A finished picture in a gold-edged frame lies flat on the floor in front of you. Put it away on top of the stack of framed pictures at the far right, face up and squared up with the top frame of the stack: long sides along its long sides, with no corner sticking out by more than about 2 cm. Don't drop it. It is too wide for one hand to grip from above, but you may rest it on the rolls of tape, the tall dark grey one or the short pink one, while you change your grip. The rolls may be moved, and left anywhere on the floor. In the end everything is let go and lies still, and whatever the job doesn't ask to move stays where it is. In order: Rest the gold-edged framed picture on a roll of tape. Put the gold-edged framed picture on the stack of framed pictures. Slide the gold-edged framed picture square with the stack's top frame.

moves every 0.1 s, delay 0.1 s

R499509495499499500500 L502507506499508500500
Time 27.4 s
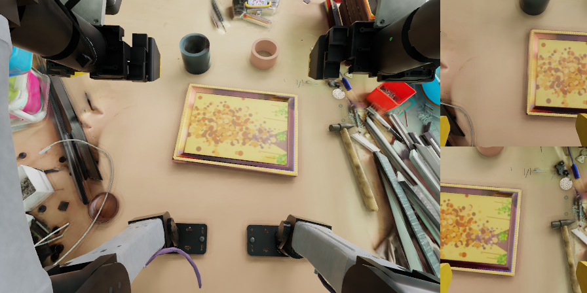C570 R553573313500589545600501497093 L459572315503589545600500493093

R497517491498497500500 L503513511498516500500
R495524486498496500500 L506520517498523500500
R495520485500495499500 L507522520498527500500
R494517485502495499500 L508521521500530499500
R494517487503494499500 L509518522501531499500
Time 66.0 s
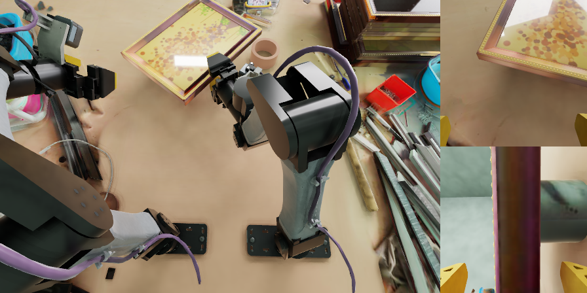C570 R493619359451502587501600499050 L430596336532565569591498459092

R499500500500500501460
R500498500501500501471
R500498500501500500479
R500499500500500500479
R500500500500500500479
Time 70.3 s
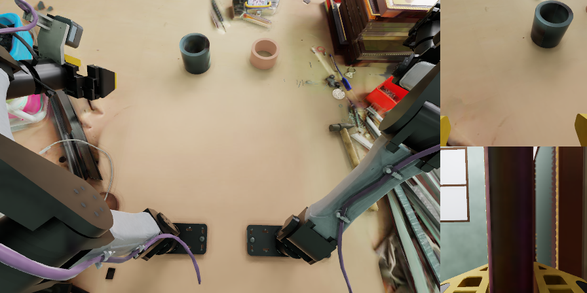C570 R639594382541497591500600503022 L430596336532565569591498459092

R492455497512497488490
R492465498510497490490
R493475499507497492490
R494484499504497494490
R494488500503497495490
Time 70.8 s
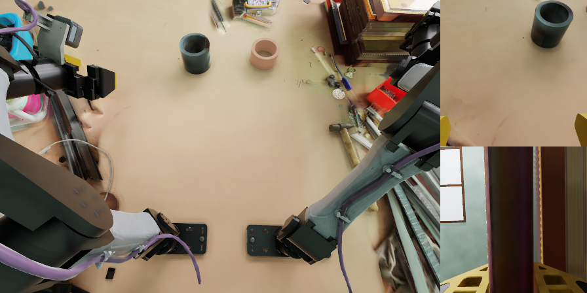C570 R639599382541501591498600500022 L430596336532565569591498459092

R494492500502497497490
R494501500500497499490
R494510500499497500490
R494509500499497500490
R494508500499497501490
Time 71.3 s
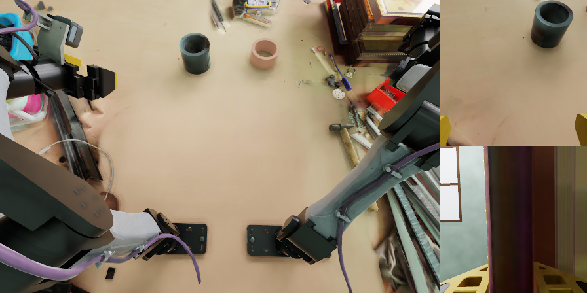C570 R639600382541502591500600498022 L430596336532565569591498459092

R495507500499497501490
R495507500499497502490
R495507500499497502490
R494507500499497502490
R495507500499497502490
R495507500499497501490
R494507500500497501490
R494507500499497502490
R495507500499497502490
R495507500500497502490
R495507500499497502490
R494507500499497501540
R495507500499497501540
R495507500499497501540
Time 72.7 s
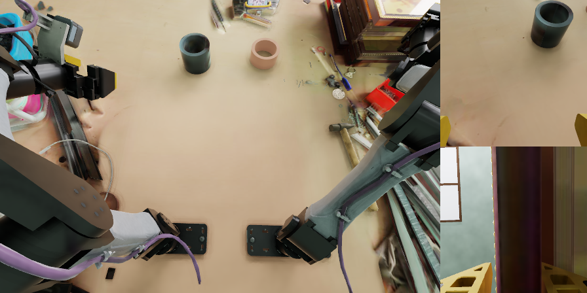C570 R639600382541502591500600498044 L430596336532565569591498459092

R495507500499497501516
R495507500499497501510
R495507500499497501500
R495507500499497501500
R496506500
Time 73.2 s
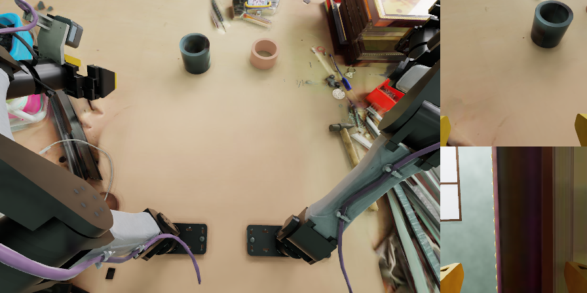C570 R638601382539502592499600498075 L430596336532565569591498459092

R497504500
R493502487500499500496
R489502473500499500495
R485497462500500500492
R484476459503500498494
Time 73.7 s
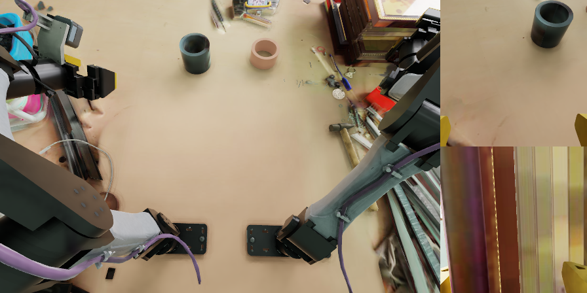C570 R634607379538505592497600496070 L430596336532565569591498459092

R506478469501501499474
R530480482501502498477
R534484490501503499488
R542491493499504500477
R542500497497503501477
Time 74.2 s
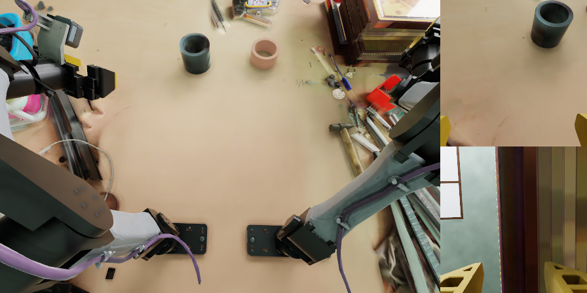C570 R639600369540501592500600499033 L430596336532565569591498459092

R533506500496501502488
R520508505496501503491
R510506509496500502492
R506502515
R505501517
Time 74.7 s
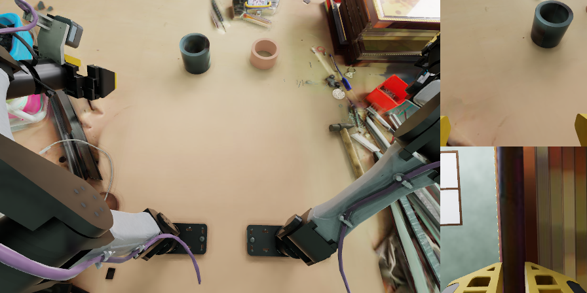C570 R648601371541503591498600498013 L430596336532565569591498459092

R503501519
R501503521
R499504523
R499504523497501501500
R499505523497501501500
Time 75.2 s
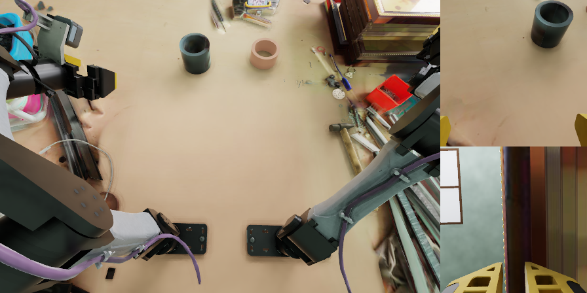C570 R649600377540502592499600499013 L430596336532565569591498459092

R500506522497501501500
R500507522497501501500
R501507521497501502500
R500506516496502502500
R500507510496502502500
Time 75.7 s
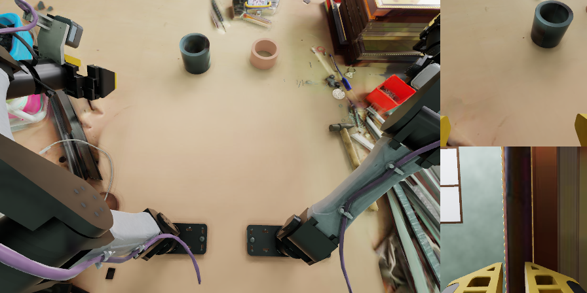C570 R649600384540502592499600499013 L430596336532565569591498459092

R500506506497502502500
R500506504497501501500
R494502491497501501500
R488499478497501501500
R486498474497501501500
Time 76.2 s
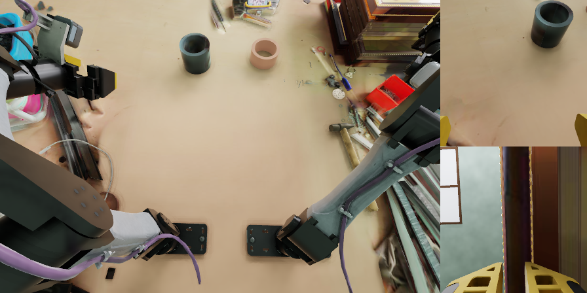C570 R648602384540503591498600497013 L430596336532565569591498459092

R485480469499501499513
R486450466504501495513
R487436470507501492507
R486425468509501491520
R485428464508501491520
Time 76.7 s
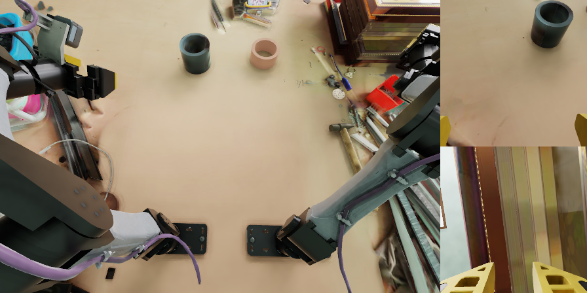C570 R640607374540513591491599489030 L430596336532565569591498459092

R481437458506501494531
R480438457505501494521
R487448470505500494511
R493459482505500494500
R499473491503500496500
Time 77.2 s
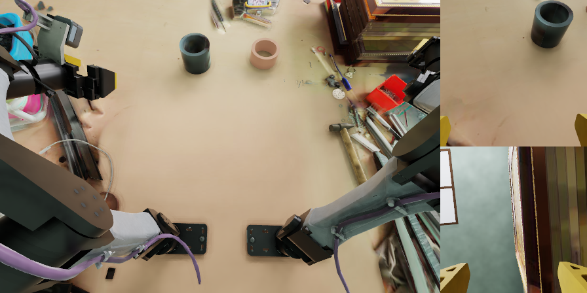C570 R633592362541508591494600494065 L430596336532565569591498459092

R500484493502500497500
R500484493502500497500
R500483493502501497500
R501483493502501497500
R501482493502501497500
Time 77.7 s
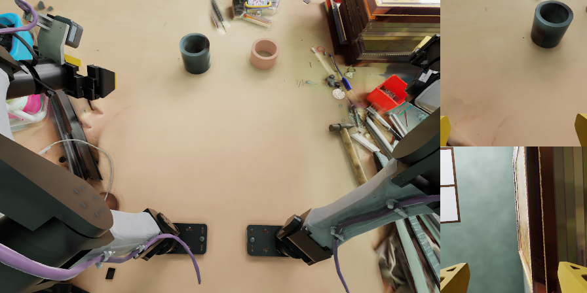C570 R632591361540507591495600494065 L430596336532565569591498459092

R501482493502501497500
R501482493502501497500
R501482493502501497500
R501482493502501497500
R501482493502501497500
R501484494502501497500
R500489497
R500497499
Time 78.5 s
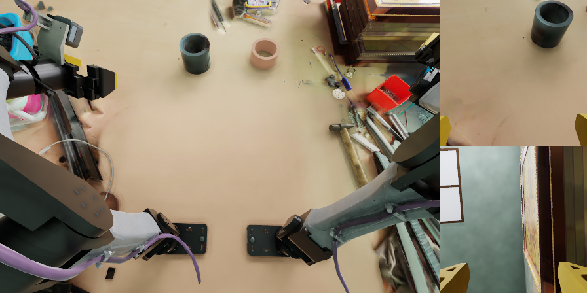C570 R632586360541505591497600496065 L430596336532565569591498459092

R500502501
R500503501
R500503501
R500503501
R500503501
R500503501
R500503501
R500503501
R500502500
R500502501
R500502501
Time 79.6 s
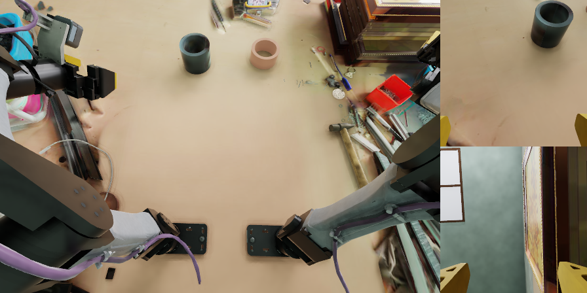C570 R632586360541504591497600497065 L430596336532565569591498459092

R500502501
R500502501
R500502500
R500502500
R500502500
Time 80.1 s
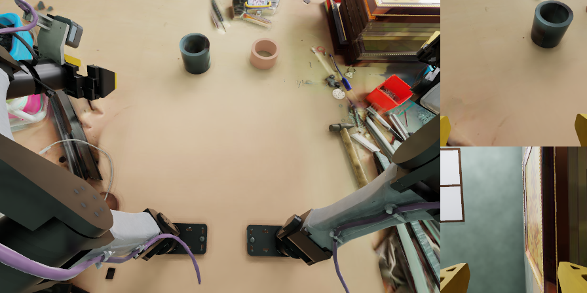C570 R632586360541504591498600497065 L430596336532565569591498459092

R500502500
R500502501
R500502500
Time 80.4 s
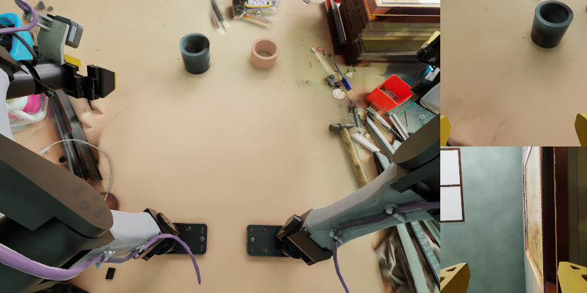C570 R632586360541504591498600496065 L430596336532565569591498459092

done
